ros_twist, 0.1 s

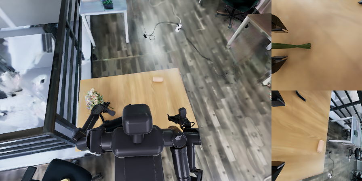R 256 -317 300, 79 24 -57, 27 -96 -2, 107. L 469 284 28, 51 -13 -85, -68 54 -49, 51. Camera -156 6 1469, 48 -2 -88, -6 -100 -1

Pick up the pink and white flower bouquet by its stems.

right_twist: {linear: {x: 0.029, y: 0.037, z: -0.021}, angular: {x: 0.00, y: 0.00, z: 0.00}}
right_gripper: {position: 0.107}
left_twist: {linear: {x: 0.000, y: -0.007, z: 0.000}, angular: {x: -0.01, y: -0.06, z: 0.00}}
left_gripper: {position: 0.011}
